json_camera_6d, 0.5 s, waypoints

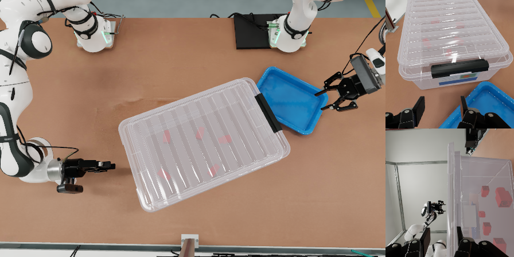R -320 143 888, 99 -9 -6, 9 33 94, 42. L 469 -99 841, -68 37 63, -21 -92 32, 55. Camera 1058, -2 -33 -94
{"right": {"position": [-0.320, 0.143, 0.888], "rotation": [0.065, 0.940, -0.336, 0.092, 0.330, 0.940], "gripper": 0.042}, "left": {"position": [0.469, -0.099, 0.841], "rotation": [-0.702, -0.087, -0.707, -0.209, -0.924, 0.321], "gripper": 0.055}}

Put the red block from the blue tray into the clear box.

{"right": {"position": [-0.314, 0.146, 0.889], "rotation": [0.080, 0.941, -0.330, 0.075, 0.324, 0.943], "gripper": 0.042}, "left": {"position": [0.469, -0.099, 0.841], "rotation": [-0.702, -0.087, -0.707, -0.209, -0.923, 0.322], "gripper": 0.056}}
